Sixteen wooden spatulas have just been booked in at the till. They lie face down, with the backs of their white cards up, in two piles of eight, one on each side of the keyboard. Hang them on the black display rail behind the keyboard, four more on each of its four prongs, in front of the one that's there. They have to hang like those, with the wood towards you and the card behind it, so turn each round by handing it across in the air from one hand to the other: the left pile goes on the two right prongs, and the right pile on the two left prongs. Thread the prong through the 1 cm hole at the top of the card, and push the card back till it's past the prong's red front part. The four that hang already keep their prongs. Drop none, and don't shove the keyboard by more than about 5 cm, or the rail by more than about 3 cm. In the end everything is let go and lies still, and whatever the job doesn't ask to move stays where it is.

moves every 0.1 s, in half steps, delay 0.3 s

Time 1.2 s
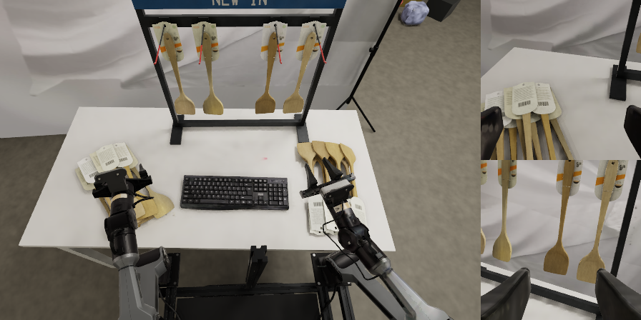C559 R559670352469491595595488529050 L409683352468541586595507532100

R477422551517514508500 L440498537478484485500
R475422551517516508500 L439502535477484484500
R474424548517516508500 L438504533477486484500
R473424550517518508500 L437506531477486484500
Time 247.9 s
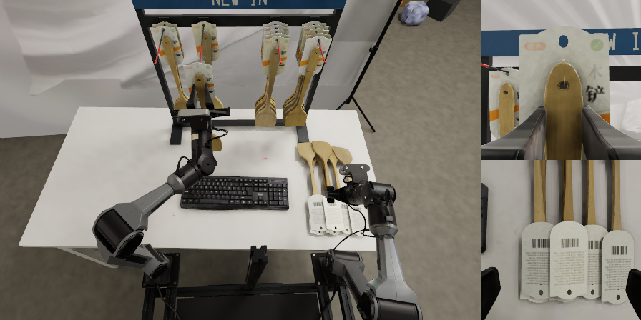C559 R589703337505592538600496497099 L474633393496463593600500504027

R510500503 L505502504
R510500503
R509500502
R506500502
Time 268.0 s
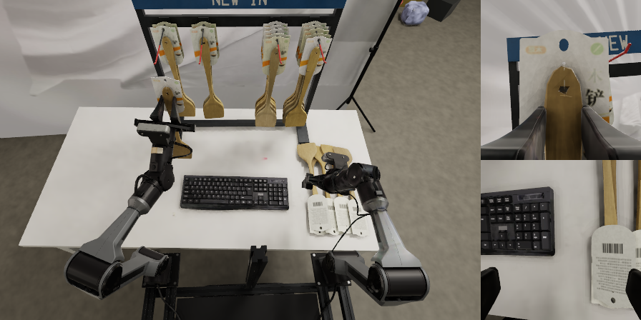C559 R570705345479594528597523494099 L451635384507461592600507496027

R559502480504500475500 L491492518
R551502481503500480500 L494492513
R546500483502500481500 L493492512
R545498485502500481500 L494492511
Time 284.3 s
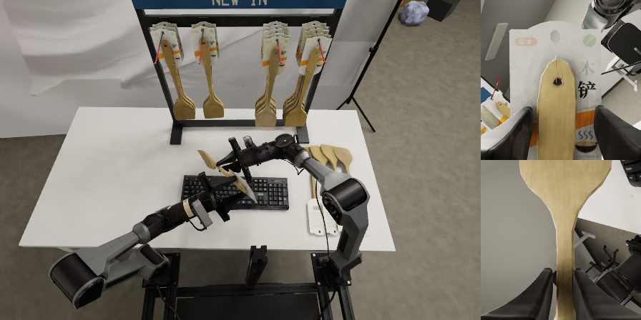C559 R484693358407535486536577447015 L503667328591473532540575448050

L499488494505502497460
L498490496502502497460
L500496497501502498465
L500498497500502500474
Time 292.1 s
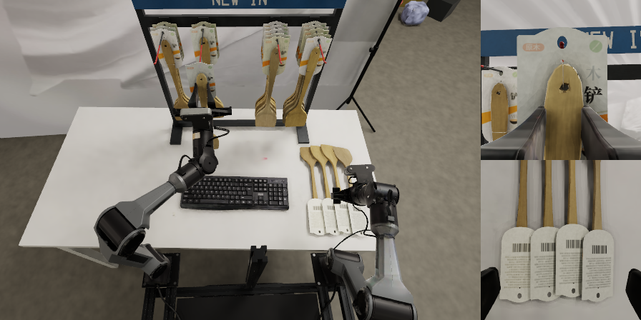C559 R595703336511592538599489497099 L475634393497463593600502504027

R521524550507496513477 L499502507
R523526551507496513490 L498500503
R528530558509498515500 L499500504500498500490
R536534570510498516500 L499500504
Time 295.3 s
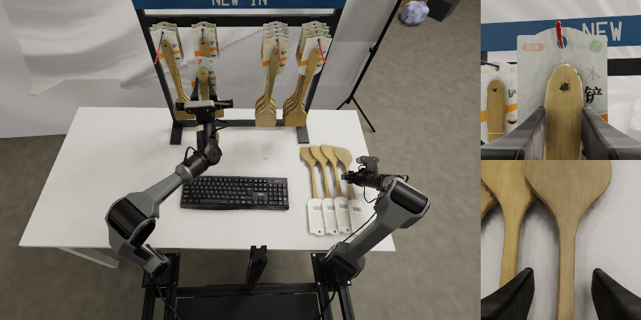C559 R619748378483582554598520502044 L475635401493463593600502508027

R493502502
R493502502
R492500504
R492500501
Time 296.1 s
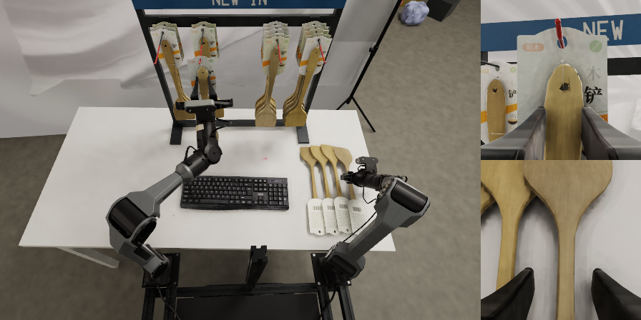C559 R619749378483582555598520501044 L475635402493463593600503509027

hold
hold
hold
hold
hold
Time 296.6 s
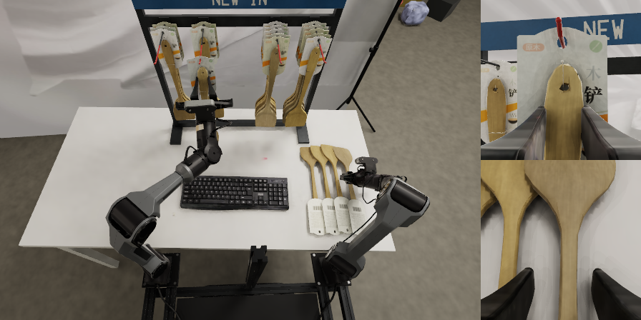C559 R618749378482582555598521502044 L475635402493464593600502509027

R503498500502500501460 L499498530501502498490
R506500499502500501460 L498498560498504499490
R507500501500500500470 L499498568498506499490
R506500499500500500486 L503498574498510499490
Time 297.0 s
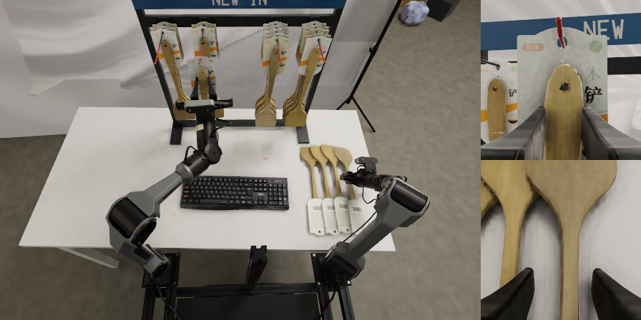C559 R618749378481582555598521502037 L475635402492464593600502509027

R506500499500502500486 L506496576500510500490
R506500499500502500486 L504498569500510500490
R504496501 L504498572499508502490
R504490501 L503498577499508502490
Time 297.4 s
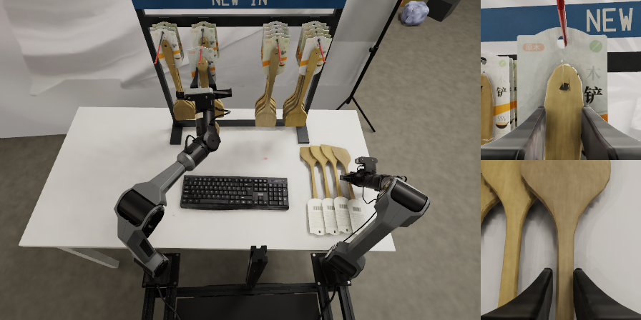C559 R618749378481581555598521502015 L475635414494465594600501507027

R504488501 L502498568499506502490
R487464500501508506490 L501498550
R473438499503514512490 L503500535
R468432498503516512490 L503498522
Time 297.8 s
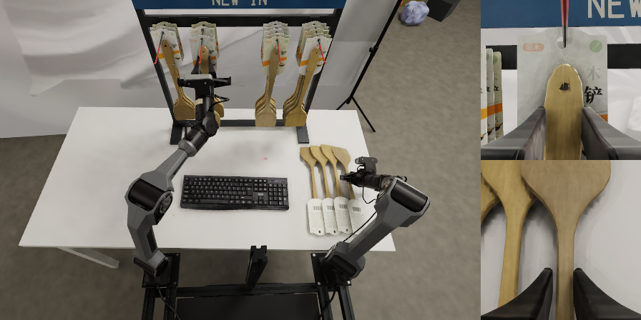C559 R617749378481581555598522502015 L475636427498466594600501503027

R454430494503516515490 L502500514500502500524
R443432491502516517490 L501500506500500500524
R439432487502518520490 L499500502500500500519
R433436485501518521490
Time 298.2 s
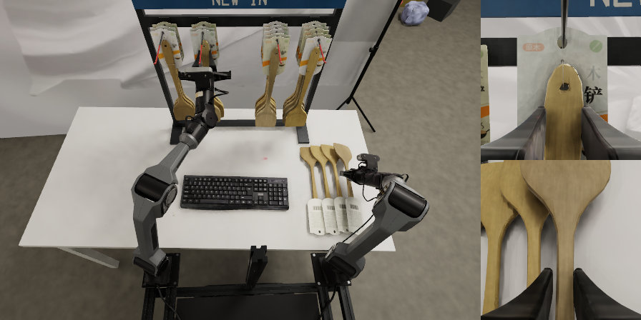C559 R614742378480580557596528495015 L475636433499467594600500501029

R431440481501518521490 L499504502
R429442480501516521490 L499504502
R426446477500514523490 L501506476
R425450476499514524490 L503506448
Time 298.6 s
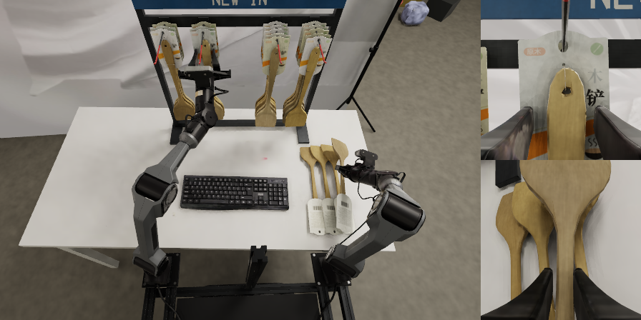C559 R604732376477577559591538486015 L475635433499466594600500501049

R426454474499514524490 L503504428
R426458471496510525490 L510494411506504505500
R424462470496508525490 L515494404510508510500
R421464471494506526490 L519496402510510516500
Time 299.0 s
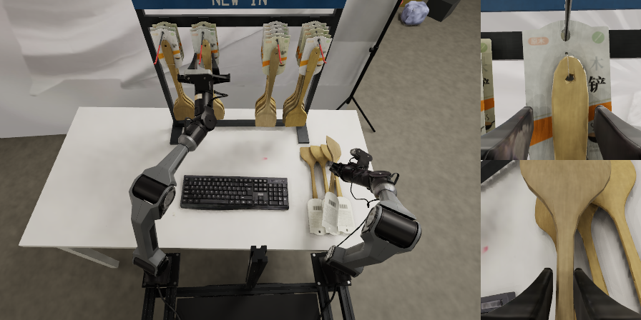C559 R592724373472574560584550478015 L474638430499469595600501502049

R448476479496506518490 L516494431508508512500
R446478478496504518490 L516498431510510513500
R437476476495502519490 L514506424512514517500
R424472473493500522490 L516512413512518520500
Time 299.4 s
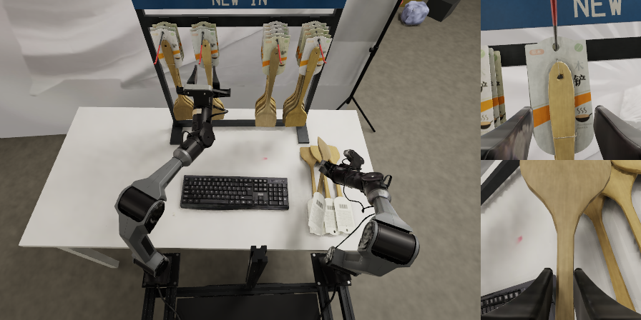C559 R580719369464572559575560473015 L476638416504467594600508498049

R417472472490496525490 L515512407515522520500
R416472474489494524490 L515512407515524520500
R417474475489492524490 L512514408513526518500
R417474480487490523490 L509516408513526518500
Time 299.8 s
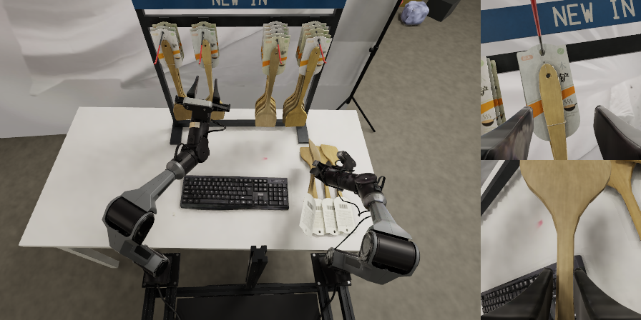C559 R571716366457570557569566470015 L477640407513465593598517493049

R416470484488488521490 L504520408513526516500
R419468489488486521490 L503520410513526516500
R418470494488486521490 L503520410513526516500
R417472498485484522490 L504522408513528516500
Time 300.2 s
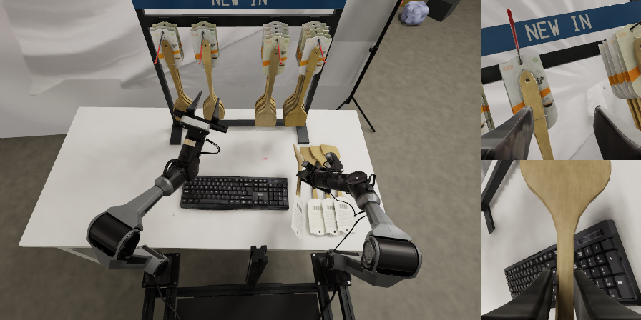C559 R555714360444568547561572468015 L480645391532462587593530479049

R418472501485484519490 L504522408512528514500
R416470502485484519490 L504522408510528516500
R413470503484486520490 L505520407512526517500
R415470504484486520490 L507522408512526517500
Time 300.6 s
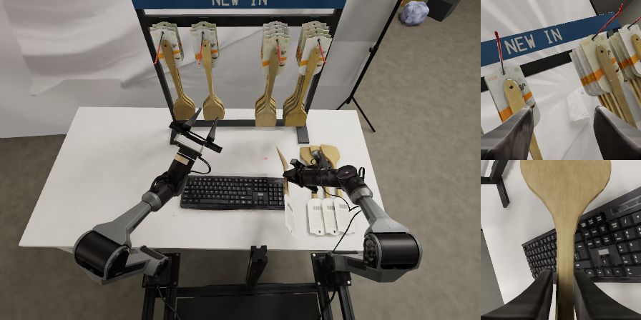C559 R542710359433565535556576467015 L480649377547462579586541468049

R415466504484488520490 L509522405512526517500
R415464504484488520490 L510524403512526517500
R413464503484488520490 L512526402512526517500
R413462503481490521490 L513528403509524517500
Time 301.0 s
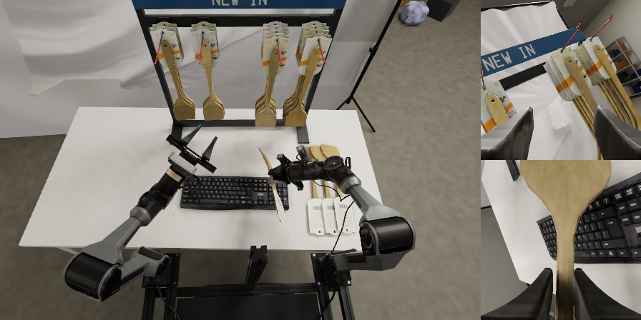C559 R528707359424561522552578465015 L480652363561463570576551460049

R415460501481490521490 L515530404509524517500
R414460498481490521490 L515530404509524517500
R442468500486494514490 L512522433506518512500
R440468498486494514490 L515526433506518512500
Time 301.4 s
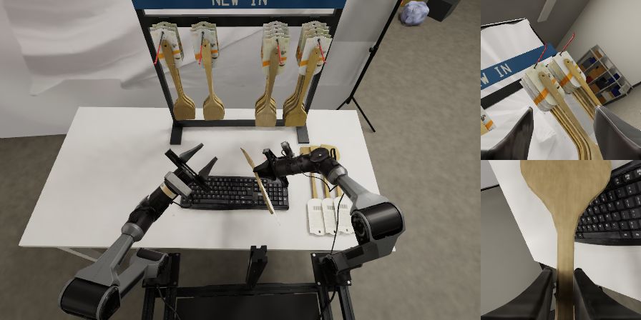C559 R514703359417555510547579460015 L481656348573466559565562455049

R433464498483492518490 L519530428506520512500
R427460498482492519490 L519534421506522515500
R443466498486494514490 L516526438504518511500
R453472498490494513490 L518522458503516510500
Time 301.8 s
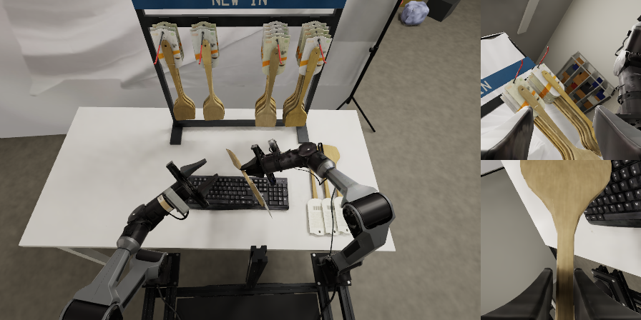C559 R503700359413549502543578455015 L483659337581470550554570453049

R457476499491494511490 L520516472502516507500
R459476500491494511490 L522516479501514506500
R463476499493494509490 L521514481501514506500
R467478499495496509490 L520512485499512504500
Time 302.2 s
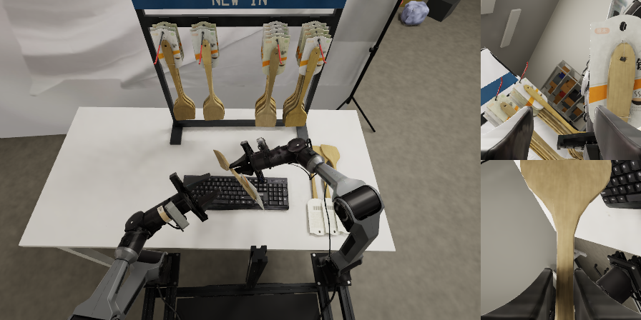C559 R495697358410543495540578451015 L485662328587474542546575453049

R474480500497496508490 L516512490499510504500
R477480500497496508490 L513508490500510503500
R479480501497496508490 L512508492500508503500
R478480498497498508490 L514506488500510503500
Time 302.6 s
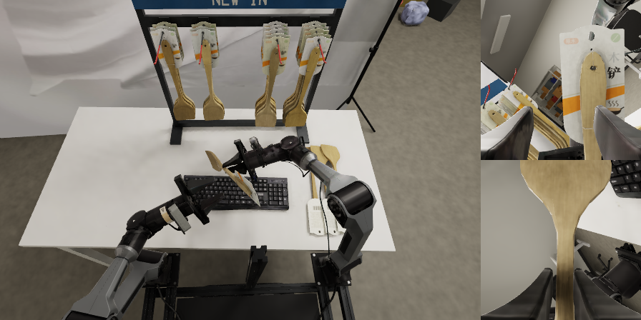C559 R488695358408539489539577449015 L488664326590476537540578451049

R480482499497498508490 L514504488500510503500
R486482499 L509502492500508500500
R492484501 L505502494
R494484501 L505500494
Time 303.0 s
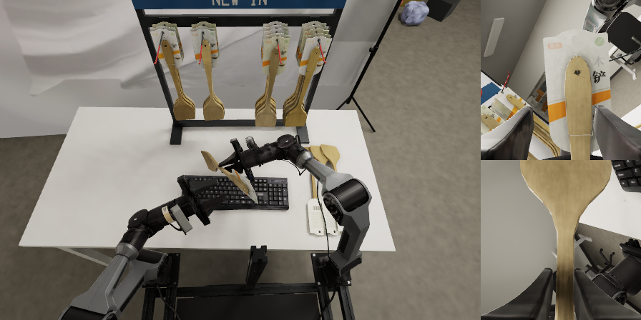C559 R485695358408537487538577448015 L490665325592478534537579451049

R496484502 L504500495
R497484500 L504502495
R497486500 L504500495
R497488500 L501500496
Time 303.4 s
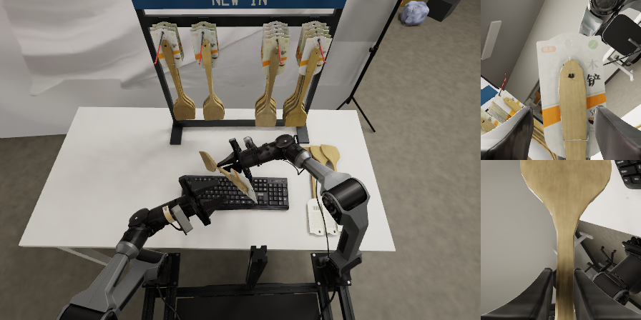C559 R484695358408536486538576448015 L490665325592479532536579451049

R497490500
R498492499
R498496499
hold
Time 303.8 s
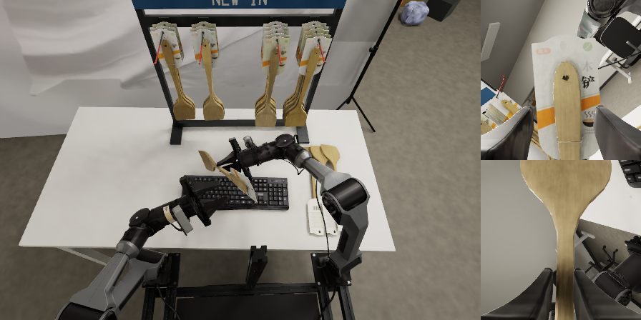C559 R484694358407535486537577447015 L491665324593479531535579450049

hold
L519494505494506501500
L536488506489510501500
L542484508489512501500
L527486511492506501500
L522492515
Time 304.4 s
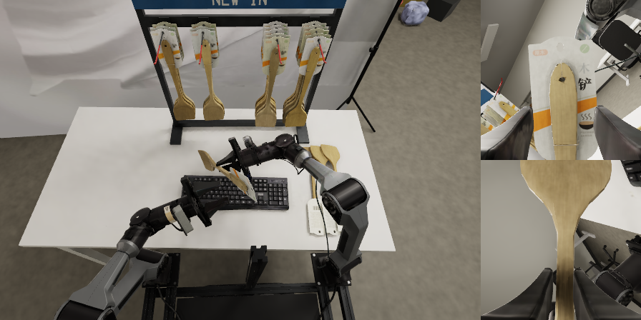C559 R484693358407534486536577447015 L492665323594479528534578448049

L522494515
L522494517
L519494518
L516494515
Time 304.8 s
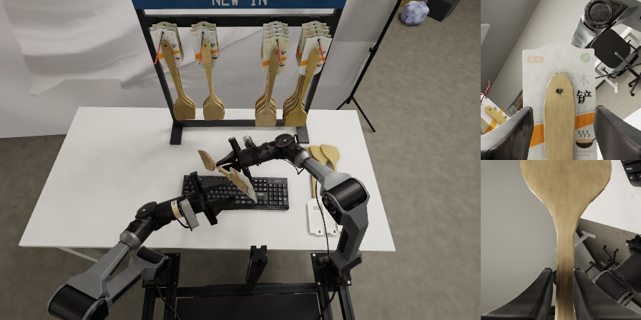C559 R484693358407534486536577447015 L497664324595481525530576442049

L511494512
L513494510
L514494511
L513494513
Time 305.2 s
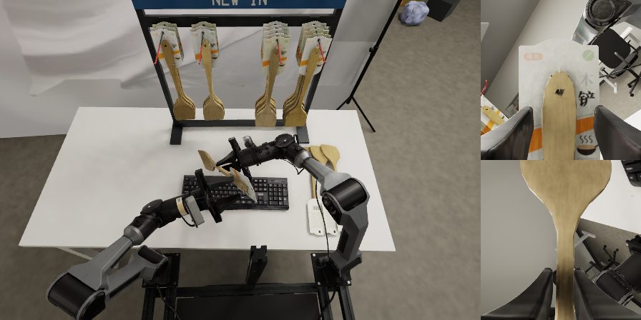C559 R484693358407534486536577447015 L500664326595481525530575441049

L508494509
L505494507
L502494504
L502494504
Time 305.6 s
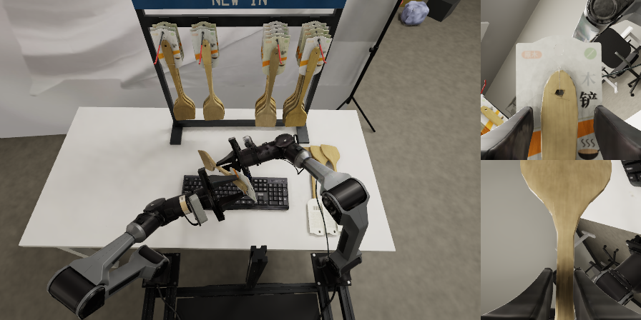C559 R484693358407534486536577447015 L502664327595481525531575442049

L502494504
L502494504
L500496503503500500460
L500498503500500500460
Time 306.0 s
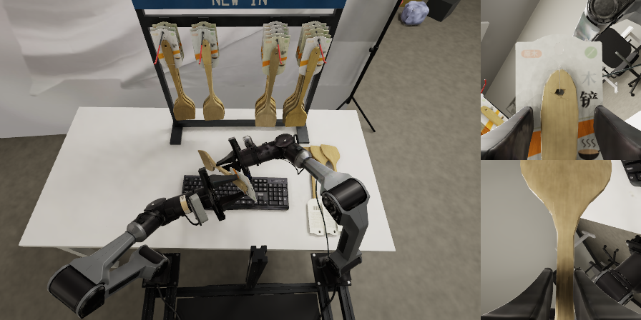C559 R484693358407534486536577447015 L502664327595481525531575442049

L500498500500500500465
L500498500500502500474
L500500500500502500474
L500498500500502500474
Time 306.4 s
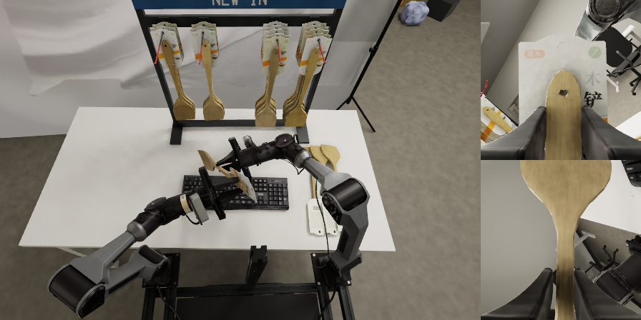C559 R484693358407534486536577448015 L503663328595481525531576442027

hold
hold
hold
hold
